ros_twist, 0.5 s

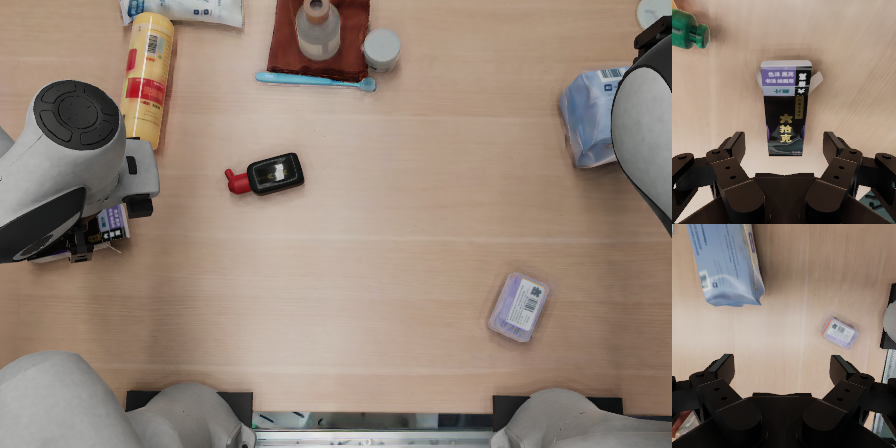R 335 -244 308, 0 1 -100, -100 -2 0, 85. L 285 398 93, -9 40 -91, -97 -24 -1, 70. Camera 121 37 900, 19 2 -98, 1 -100 -1

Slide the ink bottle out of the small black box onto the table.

right_twist: {linear: {x: 0.000, y: 0.000, z: 0.000}, angular: {x: 0.00, y: 0.00, z: 0.00}}
right_gripper: {position: 0.085}
left_twist: {linear: {x: 0.000, y: -0.003, z: 0.005}, angular: {x: 0.00, y: 0.00, z: 0.00}}
left_gripper: {position: 0.070}
